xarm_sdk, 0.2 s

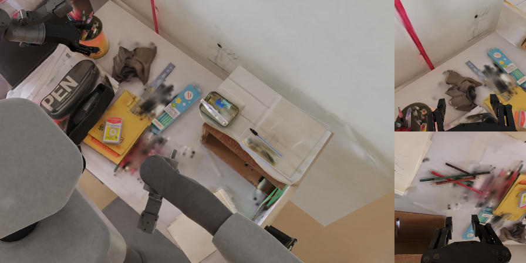R 269 2 152, 17 19 -97, -48 87 9, 32. L 362 431 238, 74 -32 -59, -40 -92 -1, 72. Camera 123 -260 1218, 25 27 -93, 73 -68 0
right.set_servo_cartesian([268.7, 2.4, 151.9, 174.9, 14.0, -152.2])
right.set_gripper_position(375)
left.set_servo_cartesian([361.8, 430.6, 238.1, -178.7, -53.7, -24.6])
left.set_gripper_position(850)

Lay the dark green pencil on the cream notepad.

right.set_servo_cartesian([265.1, 10.3, 143.0, 178.4, 12.9, -141.8])
right.set_gripper_position(363)
